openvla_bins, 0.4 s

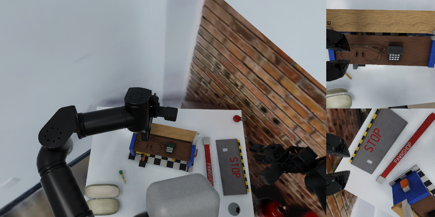R 390 192 1050, -30 8 95, -54 -84 -10, 27. L -72 131 1073, 1 66 75, -17 74 -65, 14. Camera 1248, 2 -41 -91

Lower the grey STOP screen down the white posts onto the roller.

131 140 137 123 131 94 75 95 147 106 145 140 110 41
